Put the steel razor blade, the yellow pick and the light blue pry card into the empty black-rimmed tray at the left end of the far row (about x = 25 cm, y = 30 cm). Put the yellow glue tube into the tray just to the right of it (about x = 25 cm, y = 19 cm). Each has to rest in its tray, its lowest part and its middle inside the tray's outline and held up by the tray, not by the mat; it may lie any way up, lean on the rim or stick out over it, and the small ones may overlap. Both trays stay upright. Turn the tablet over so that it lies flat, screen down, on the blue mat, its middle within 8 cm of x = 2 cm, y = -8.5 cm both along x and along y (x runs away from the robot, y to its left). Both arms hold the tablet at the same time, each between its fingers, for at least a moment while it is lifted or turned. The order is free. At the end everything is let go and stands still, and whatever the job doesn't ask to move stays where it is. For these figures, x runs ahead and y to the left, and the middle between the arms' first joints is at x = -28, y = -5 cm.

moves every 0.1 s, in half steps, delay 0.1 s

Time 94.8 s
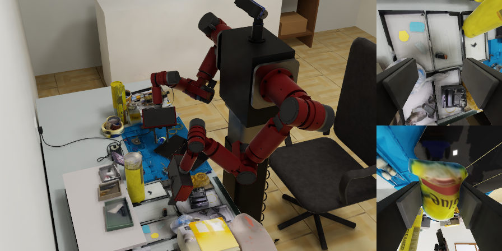C534 R471795651514584448598497521042e501768732 L480788559467593513480479596056e550766568

R549460411463478495506e491494501
R539466439472484496500e494496500
R522480468484490496500e496498499
R506494489e496498499
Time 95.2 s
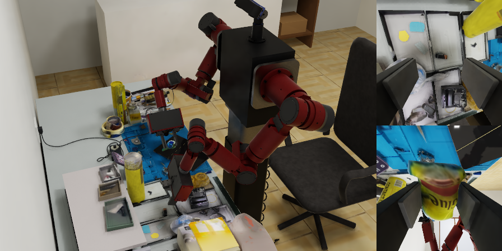C534 R480788637523571434594500533041e500768732 L480788559467593513480479596056e550766568

R501500498500500500506
hold
hold
R500500500500500500506
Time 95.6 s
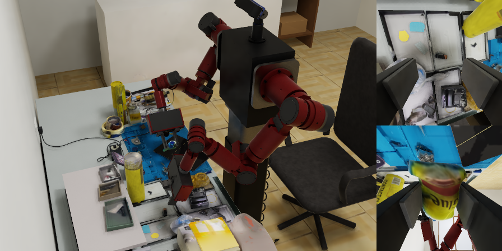C534 R480788636524571433594500534040e499767732 L480788559467593513480479596056e550766568

hold
L498500518504500499500e500500506
R500500500500500500506 L494500570517500500500e500502523
L491496631532500499500e502504543
